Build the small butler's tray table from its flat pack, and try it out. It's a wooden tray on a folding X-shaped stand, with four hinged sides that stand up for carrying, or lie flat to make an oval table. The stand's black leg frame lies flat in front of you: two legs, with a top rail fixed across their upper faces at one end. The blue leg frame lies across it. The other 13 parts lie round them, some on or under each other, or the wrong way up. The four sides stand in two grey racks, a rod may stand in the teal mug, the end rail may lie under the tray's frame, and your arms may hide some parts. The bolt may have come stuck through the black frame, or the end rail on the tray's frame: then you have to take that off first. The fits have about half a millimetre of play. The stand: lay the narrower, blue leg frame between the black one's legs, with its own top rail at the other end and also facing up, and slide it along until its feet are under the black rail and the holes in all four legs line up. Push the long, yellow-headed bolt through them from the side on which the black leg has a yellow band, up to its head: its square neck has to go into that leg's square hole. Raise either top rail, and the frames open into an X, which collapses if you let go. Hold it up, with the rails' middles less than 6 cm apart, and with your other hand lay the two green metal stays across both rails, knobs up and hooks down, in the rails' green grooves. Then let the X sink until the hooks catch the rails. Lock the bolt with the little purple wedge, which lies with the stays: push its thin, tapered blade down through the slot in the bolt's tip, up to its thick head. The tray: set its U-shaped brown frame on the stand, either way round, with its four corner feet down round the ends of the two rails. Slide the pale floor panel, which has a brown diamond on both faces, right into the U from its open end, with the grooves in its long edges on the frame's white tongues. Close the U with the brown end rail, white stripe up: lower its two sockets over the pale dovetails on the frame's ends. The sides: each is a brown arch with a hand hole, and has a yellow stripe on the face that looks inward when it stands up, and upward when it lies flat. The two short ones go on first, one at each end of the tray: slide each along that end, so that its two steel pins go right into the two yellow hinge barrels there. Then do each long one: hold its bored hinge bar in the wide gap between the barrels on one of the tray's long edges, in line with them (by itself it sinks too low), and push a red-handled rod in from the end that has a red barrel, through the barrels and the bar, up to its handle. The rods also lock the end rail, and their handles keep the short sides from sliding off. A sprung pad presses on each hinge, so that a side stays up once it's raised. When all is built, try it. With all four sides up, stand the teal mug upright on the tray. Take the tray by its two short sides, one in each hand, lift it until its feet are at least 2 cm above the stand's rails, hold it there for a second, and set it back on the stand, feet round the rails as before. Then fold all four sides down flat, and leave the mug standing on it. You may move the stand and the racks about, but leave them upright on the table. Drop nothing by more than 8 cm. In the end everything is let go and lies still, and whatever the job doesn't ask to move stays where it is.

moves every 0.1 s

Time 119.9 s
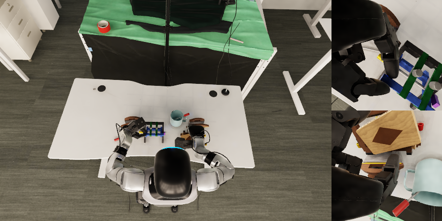C560 R548764355500600497471503596070e579725304 L478760357564573478503468405012e451726302

R505497505
R505496506
R505496506
R505496506
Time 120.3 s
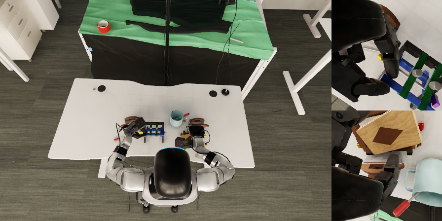C560 R548764356499600497472502596070e579725304 L478760357564573478503468405012e451726302

R504497505
R503498503
R502499502
hold
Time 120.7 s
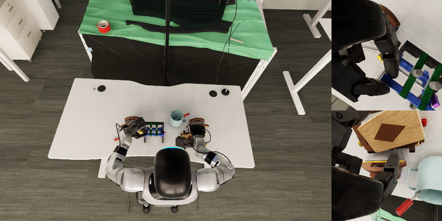C560 R549763357500600498473502596070e579725304 L478760357564573478503468405012e451726302

hold
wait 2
R500504500
R500508500
R500511500
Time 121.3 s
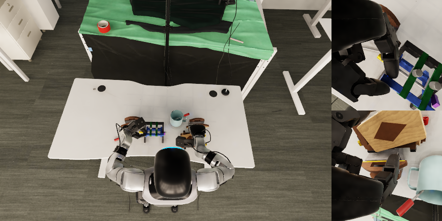C560 R549764357500600499473501596070e579725304 L478760357564573478503468405012e451726302

R498509498
R499508498499499500500
R498509498
R498511497
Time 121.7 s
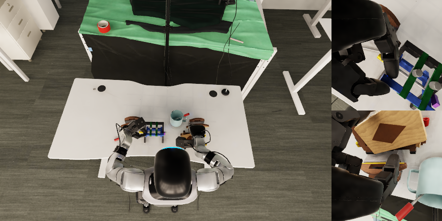C560 R549766358500600500473500596070e578726304 L478760357564573478503468405012e451726302

R498512497
R498509496
R498506496
R498504496
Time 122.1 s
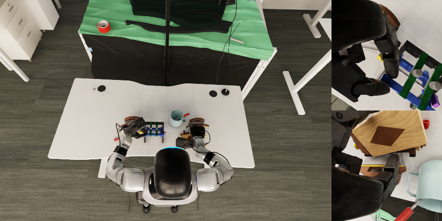C560 R549768358500600499473501596070e577727304 L478760357564573478503468405012e451726302

R497503497
R498503497
R498503497
R498502497
R499502498
hold
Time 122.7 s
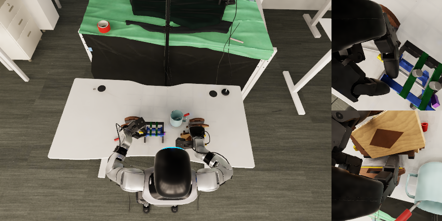C560 R549768357500600499473501596070e577727304 L478760357564573478503468405012e451726302

hold
hold
R499501499500500500460
R499500499500500500460
R499500499500500500460
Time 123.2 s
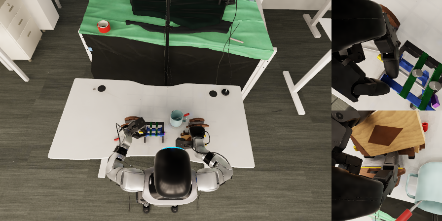C560 R549768357500600499473501596064e577727304 L478760357564573478503468405012e451726302

R499500500500500500460
R499501499500500500460
R499501499500500500460
hold
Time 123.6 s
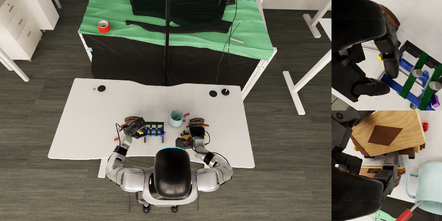C560 R549768357500600499473501596064e577727304 L478760357564573478503468405012e451726302

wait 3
R499492499 L503500498
R499483498 L506500495
R500471493 L508501494
R504461491 L509501494
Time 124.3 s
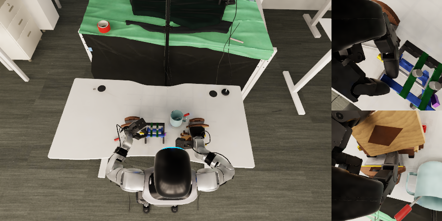C560 R549764354500600496472504596064e579725303 L479760356565573478503468405012e451727301

R503457489 L508501495499500500490
R502456488 L507501495
R502456488503501500490 L507501495
R503456487503501500490 L508501495
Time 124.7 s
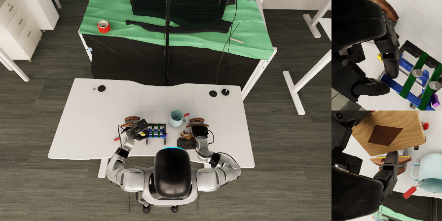C560 R550750349500600497472503596064e585719303 L481760354565573477504467406012e451728301

R512461487503503500490 L508501495
R522466486502504500490 L508501495
R526470488502505500490 L508501495
R530478492502506501490 L508501495
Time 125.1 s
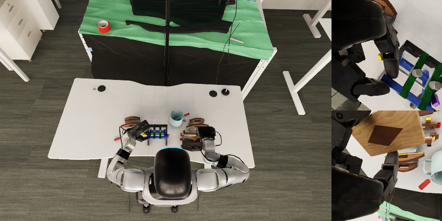C560 R557740343501600496477504597064e590712298 L484760353565573477504467406012e452728300

R535486496503506501490 L508501495
R540490499504507500490 L507501495
R541488503506507500490e506489465 L508500495500500501490
R543487504506507500490e503492468 L508500494
